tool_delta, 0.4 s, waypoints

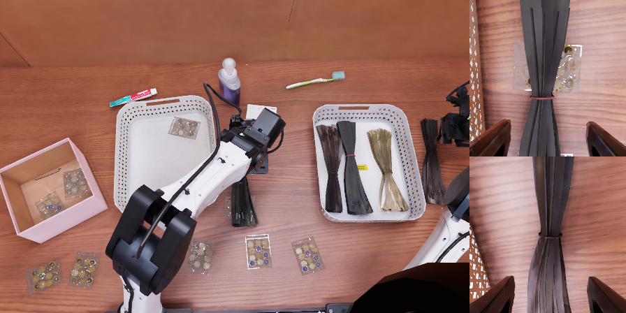R 553 801 419, 0 100 9, 99 1 -12, 49. L 24 802 361, -2 93 36, 100 1 4, 52. Camera 896, 0 91 42, 100 0 0

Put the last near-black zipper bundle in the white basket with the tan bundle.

R495503578500500498501 L465497579503497501501
